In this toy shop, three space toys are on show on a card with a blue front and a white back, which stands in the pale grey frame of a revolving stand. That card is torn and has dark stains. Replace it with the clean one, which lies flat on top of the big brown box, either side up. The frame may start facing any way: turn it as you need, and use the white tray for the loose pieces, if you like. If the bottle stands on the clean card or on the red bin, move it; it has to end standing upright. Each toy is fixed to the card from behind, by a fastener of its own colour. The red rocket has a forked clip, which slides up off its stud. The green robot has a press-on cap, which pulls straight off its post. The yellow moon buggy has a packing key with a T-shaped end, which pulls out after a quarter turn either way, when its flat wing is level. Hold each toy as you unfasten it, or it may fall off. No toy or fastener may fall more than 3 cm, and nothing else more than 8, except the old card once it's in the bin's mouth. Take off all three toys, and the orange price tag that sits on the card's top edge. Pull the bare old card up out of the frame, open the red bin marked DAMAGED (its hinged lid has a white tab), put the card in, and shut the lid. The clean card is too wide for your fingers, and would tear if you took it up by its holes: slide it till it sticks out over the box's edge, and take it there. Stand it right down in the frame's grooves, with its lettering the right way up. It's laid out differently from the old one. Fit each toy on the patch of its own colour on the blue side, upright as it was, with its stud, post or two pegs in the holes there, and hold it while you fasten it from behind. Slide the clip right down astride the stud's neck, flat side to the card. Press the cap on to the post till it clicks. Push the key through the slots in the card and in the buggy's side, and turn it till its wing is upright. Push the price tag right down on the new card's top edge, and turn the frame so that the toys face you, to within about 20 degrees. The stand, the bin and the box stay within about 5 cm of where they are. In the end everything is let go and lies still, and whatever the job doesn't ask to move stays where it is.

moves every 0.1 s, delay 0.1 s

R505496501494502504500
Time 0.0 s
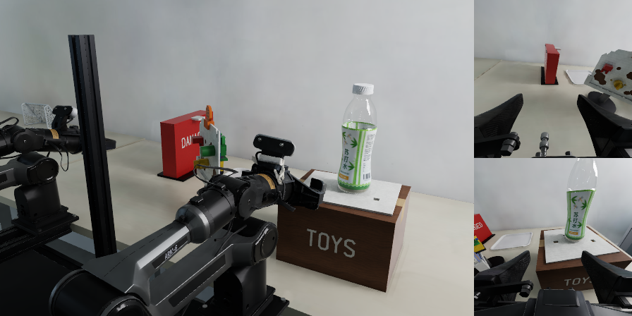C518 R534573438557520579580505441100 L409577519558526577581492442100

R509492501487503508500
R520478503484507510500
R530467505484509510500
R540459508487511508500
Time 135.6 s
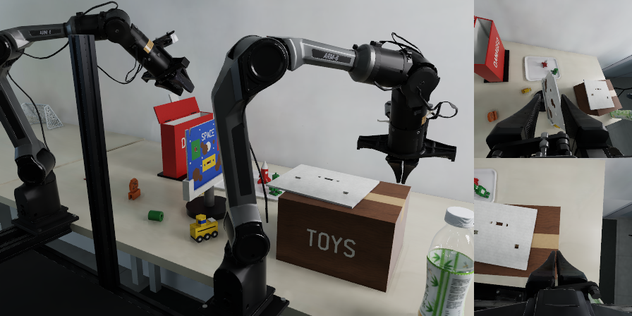C518 R582570432519591537589500454004 L471541508560570539574472439039

L510517480505500507500
L508518485507498506500
L506518488508496506500
L506519489509496506500
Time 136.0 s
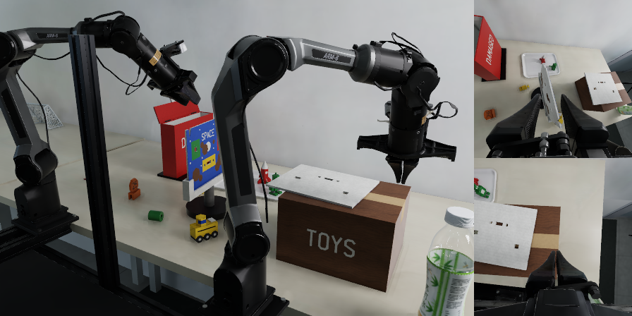C518 R582570432519591537589500454004 L475546500556571542574480435039

L505518491508496506500
L503515494507496505500
L502512496506496504500
L500508499505497503500
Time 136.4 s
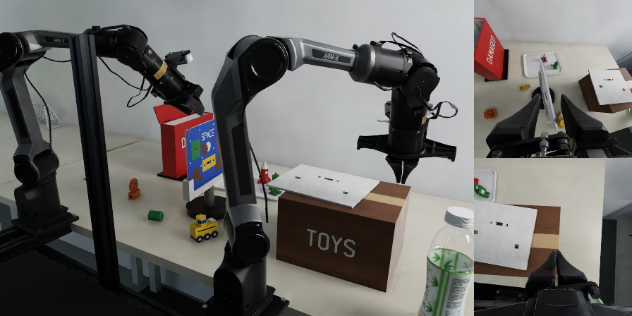C518 R582570432519591537589500454004 L477551496552570548575488435039

L500507500507496502500
L499508500509495502500
L500509500511494501500
L500510501511494501500
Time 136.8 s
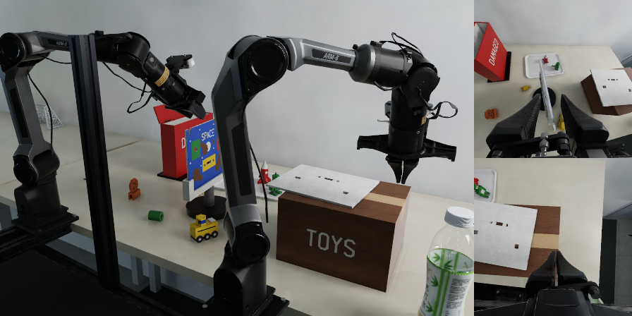C518 R582570432519591537589500454004 L478553495551568552576491436039

L500508501510494501500
L498505502508495501500
L498502503505496501500
L497500504504497501500
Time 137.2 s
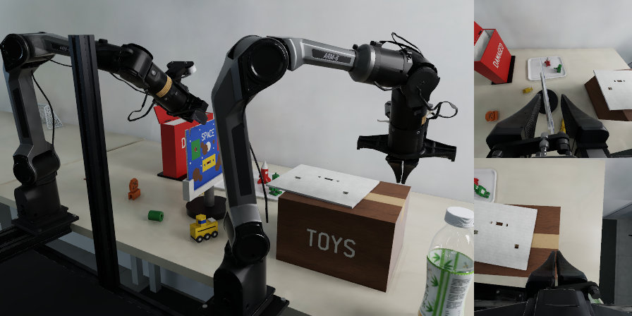C518 R582570432519591537589500454004 L479556494549564559578497438039

L497500504503498501500
L498501503503498501500
L498501503503498501500
L498500503502498501500
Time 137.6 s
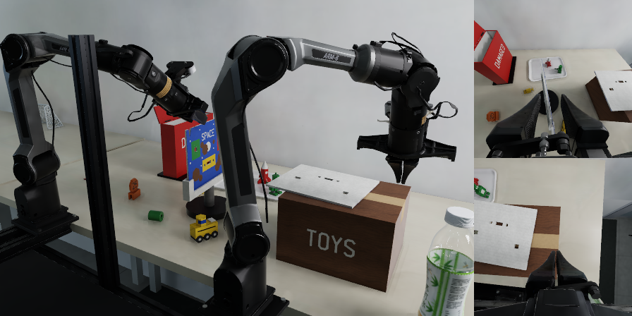C518 R582570432519591537589500454004 L478556494549563561579498439039

L499501502
hold
hold
hold
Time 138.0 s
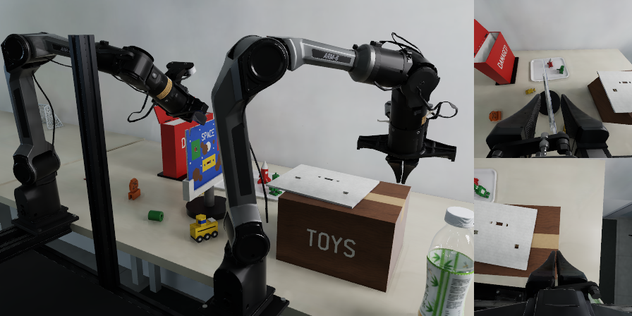C518 R582570432519591537589500454004 L478556495547562562580500440039

hold
L500506503500495499500
L500511506500491499500
L500514507500490499500
L500513505499494500500
L500510503499497500500
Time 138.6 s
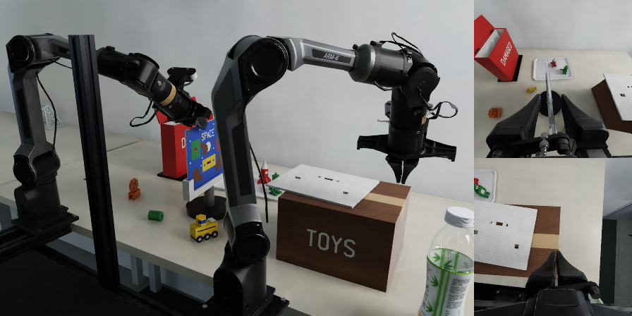C518 R582570432519591537589500454004 L478560496542562566584500446039

L499509502
L500510501
L501511501
L502510500
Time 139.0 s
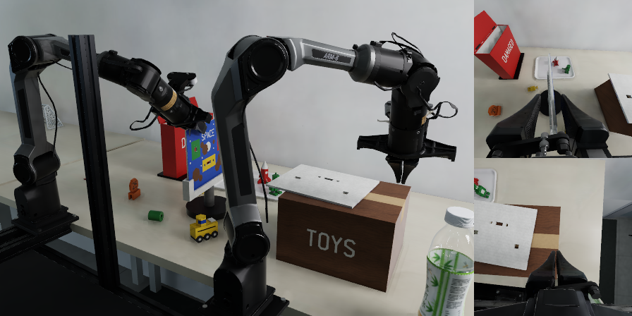C518 R582570432519591537589500454004 L477562497540562567586500449039

L502508499
L503505499
L503503499
L503502499
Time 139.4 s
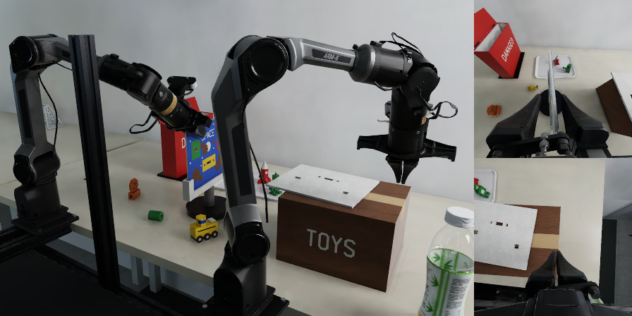C518 R582570432519591537589500454004 L477565497540562567586500449039

L502502499
L502501500
L502501500
L502501499
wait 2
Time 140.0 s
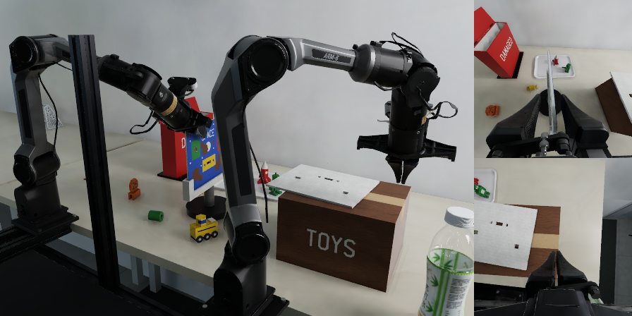C518 R582570432519591537589500454004 L478565497541562567585500448039

hold
hold
hold
L500500501500500500461
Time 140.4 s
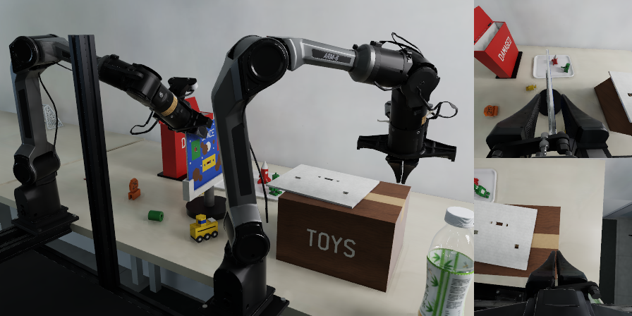C518 R582570432519591537589500454004 L478565496542562566585499447039

L499500501500500500461
L500500501500500500477
hold
hold
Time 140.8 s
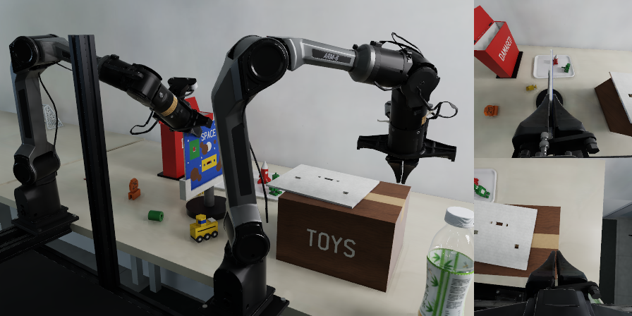C518 R582570432519591537589500454004 L478565497541562566585499448005

hold
L498500501501507500496
L496500502501514500496
L495500504501520500496
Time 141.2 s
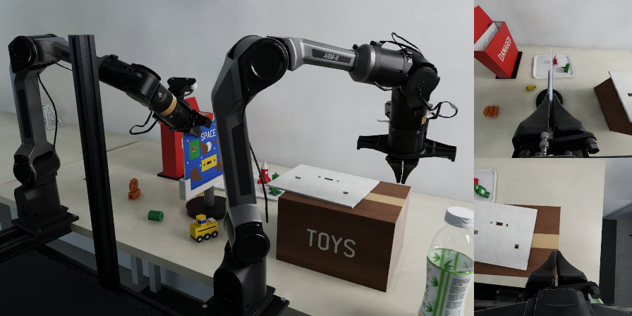C518 R582570432519591537589500454004 L478565497543562565584498446005

L495500504502522501496
L496500504502523501496
L496500504502523501496
L497500504502524501496
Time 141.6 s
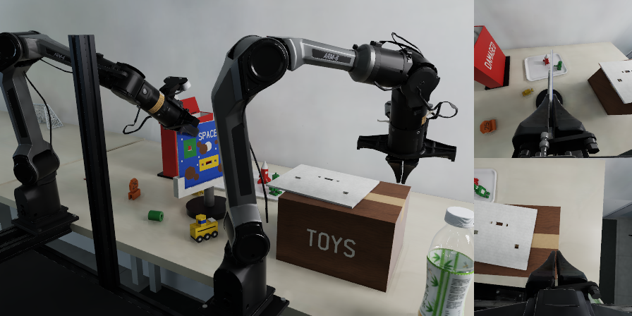C518 R582570432519591537589500454004 L476565498557562553569498428005

L497499504502524501496
L497499503502522500496
L498499503502521500496
L498499503502517500496
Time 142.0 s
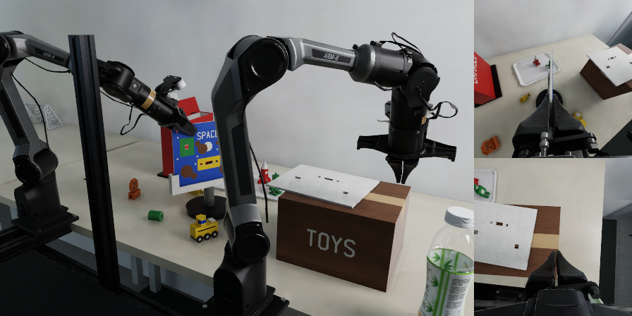C518 R582570432519591537589500454004 L474565500569562538550498413005

L499498502502515500496
L499498501502513500496
L499498502502512500496
L499492501501508499496
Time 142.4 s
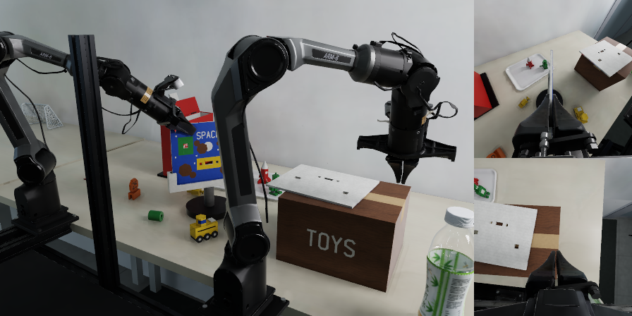C518 R582570432519591537589500454004 L474565501574562527536499407005

L499486500501505499496
L499464499
L499441499
L498435518501494499496
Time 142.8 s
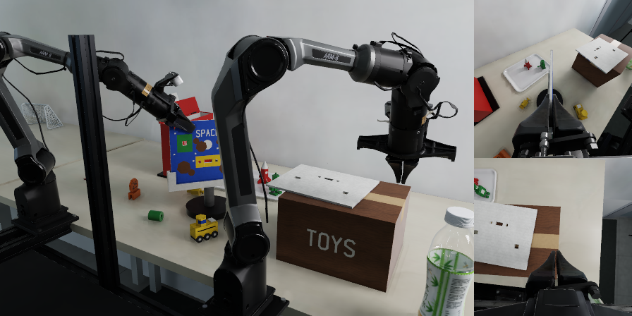C518 R582570432519591537589500454004 L474561502574563524531499405005

L496442537501488499496
L494460547501485499496
L495476546500486500496
L496485543499487501496
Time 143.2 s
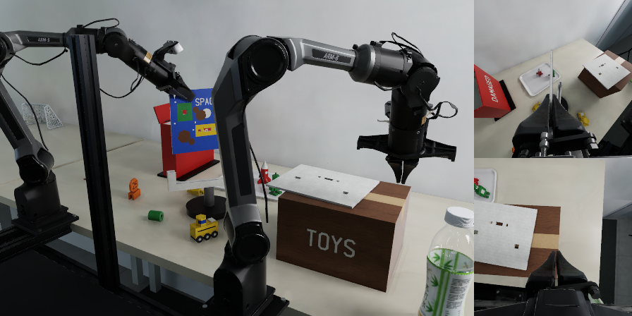C518 R582570432519591537589500454004 L473544513571562534542501409005

L498489530499491500496
L498488530500491499496
L497487534500490499496
L496486540500488499496
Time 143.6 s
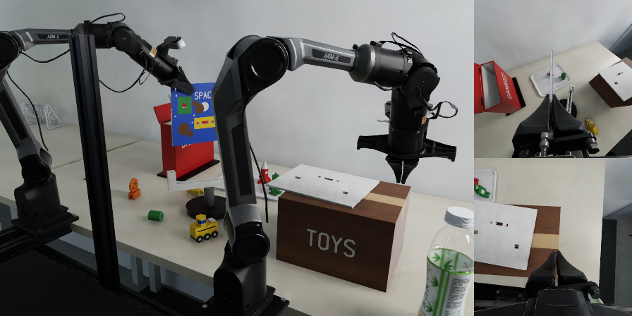C518 R582570432519591537589500454004 L471543525565564542553501415005

L496487530500491498496
L496488530499491498496
L495488534499490498496
L494487540499489498496
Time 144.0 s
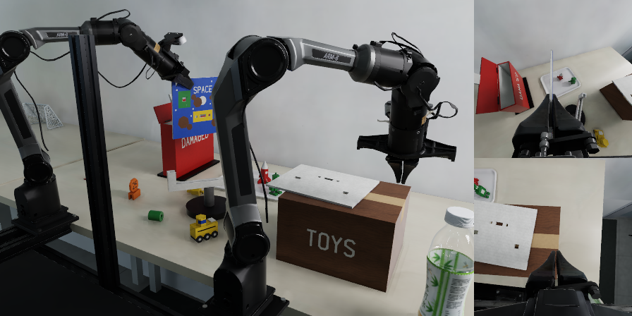C518 R582570432519591537589500454004 L469541536560564548561502421005

L496489530500492498496
L495489530500492498496
L494488533500491497496
L492487539500490497496
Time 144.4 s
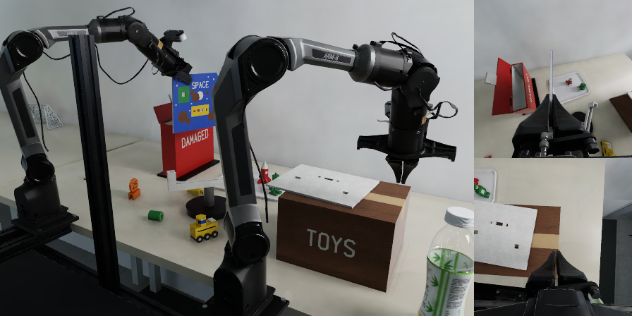C518 R582570432519591537589500454004 L467539549554564555570502429005

L493488530500492497496
L493489529500492497496
L492488532500491497496
L492488536500491497496
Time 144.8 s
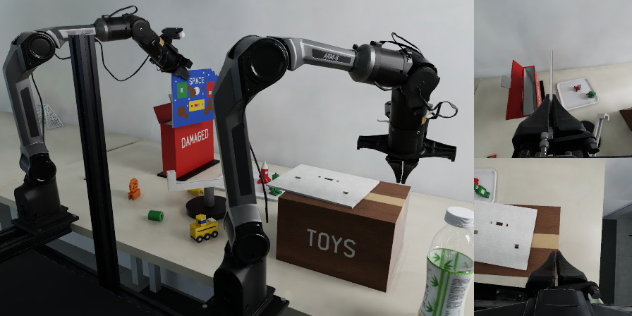C518 R582570432519591537589500454004 L464538561548564560577501437005

L492489530500492497496
L493490525501493498496
L494490521501494498496
L494490519501495497496
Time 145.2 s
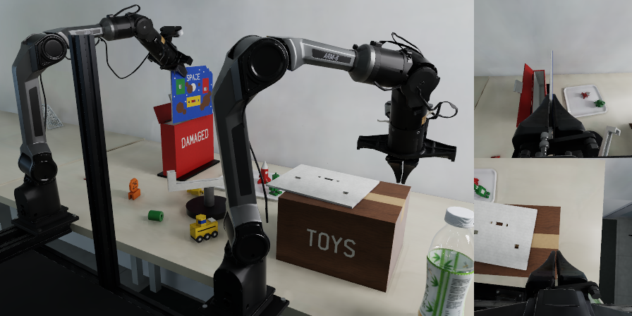C518 R582570432519591537589500454004 L461537571543563564583501444005

L495490517501496497496
L496490514501496497496
L498491510500497498496
L499491508500498498496
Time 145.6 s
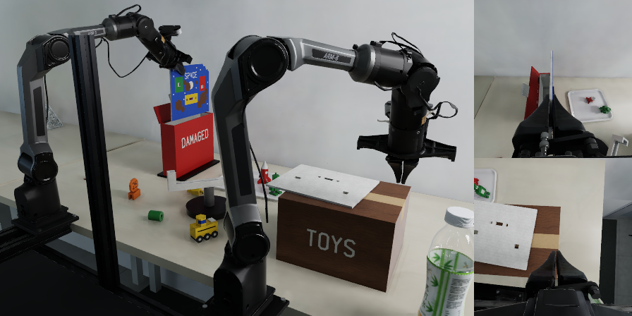C518 R582570432519591537589500454004 L458536577540563567585501448005

L499491508500498498496
L499491508501498497496
L499492507501498497496
L500492505501499497496
